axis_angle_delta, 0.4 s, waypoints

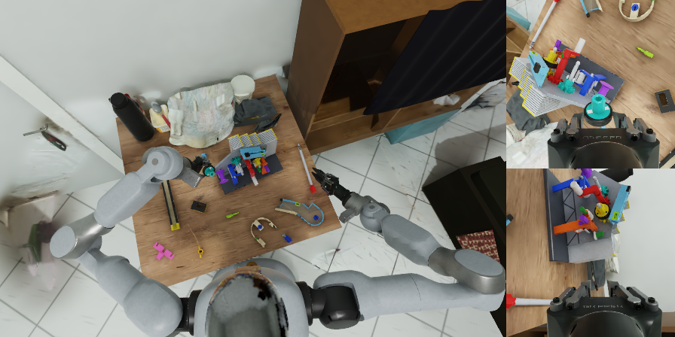R 460 -294 174, 77 57 -28, 34 0 94, 26. L 465 136 269, 27 -28 -92, -71 59 -39, 47. Camera 78 -21 1264, 36 -2 -93, -8 -100 -1

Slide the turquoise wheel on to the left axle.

right position: 0.0 0.0 0.0; rotation: -0.79 0.45 -0.42 0.1; gripper: 2.6
left position: -2.5 -7.7 0.3; rotation: 0.78 -0.31 -0.54 26.9; gripper: 0.2
